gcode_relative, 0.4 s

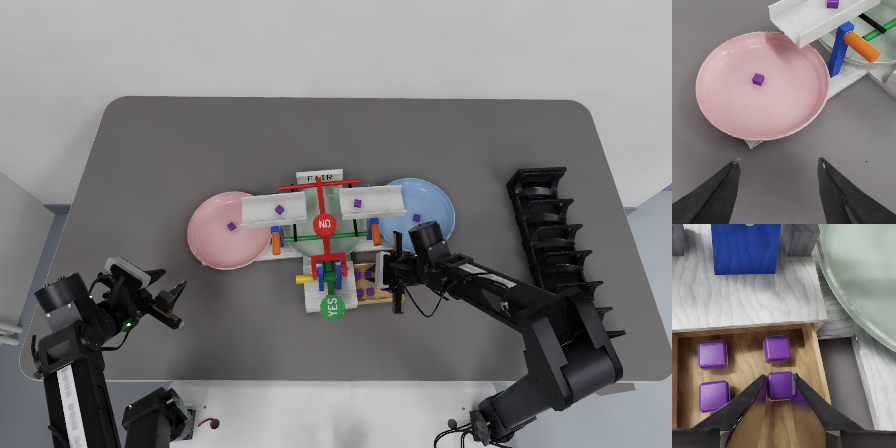R 301 -82 30, 15 65 -75, 99 -4 16, 15. L 240 303 172, 67 -37 -65, -49 -87 -1, 44. Camera 16 7 896, 43 -1 -90, 1 -100 1

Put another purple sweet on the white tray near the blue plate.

T1 G91 G1 X-2.2 Y-6.3 Z7.1 A0.0 B0.2 C0.1 S0.0
T2 G91 G1 X0.0 Y0.0 Z0.0 A0.0 B0.0 C0.0 S44.1
